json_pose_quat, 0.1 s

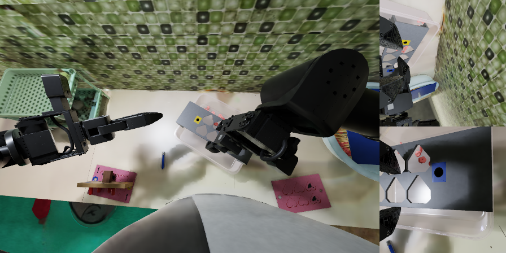R 242 -1 117, 16 27 -95, -87 49 -1, 50. L 269 164 242, 39 -85 -34, -33 -48 81, 41. Camera 144 44 607, 26 8 -96, 6 -100 -6
{"right": {"position": [0.242, -0.001, 0.117], "rotation": [0.136, -0.497, 0.853, 0.076], "gripper": 0.050}, "left": {"position": [0.269, 0.164, 0.242], "rotation": [0.509, 0.818, -0.038, 0.264], "gripper": 0.041}}

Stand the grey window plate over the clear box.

{"right": {"position": [0.243, -0.002, 0.113], "rotation": [0.135, -0.496, 0.854, 0.077], "gripper": 0.008}, "left": {"rotation": [0.508, 0.819, -0.037, 0.264], "gripper": 0.042}}
